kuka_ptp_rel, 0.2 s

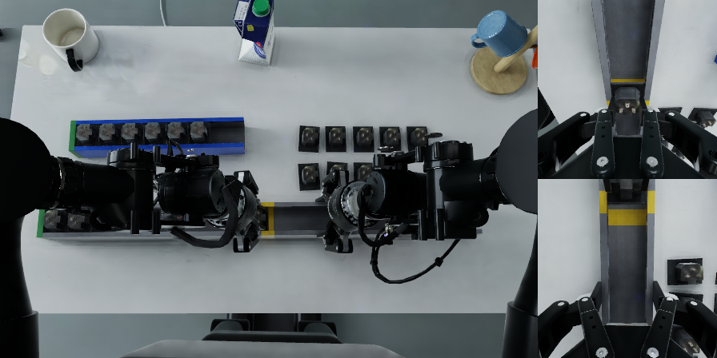R joints 101 -11 -52 99 87 -9 -5, 273 -110 58, 1 26 -97, 100 -1 0, 62. L joints -95 7 31 -93 -90 28 4, 272 9 77, 0 -31 -95, 100 -1 0, 33. Camera 149 -1 904, 23 -1 -97, -1 -100 1

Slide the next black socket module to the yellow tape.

R: GRIP(55.5)
L: PTP_REL {A1 0.15, A2 -2.50, A3 -1.08, A4 2.06, A5 -1.24, A6 1.00, A7 -0.20}
L: GRIP(25.5)
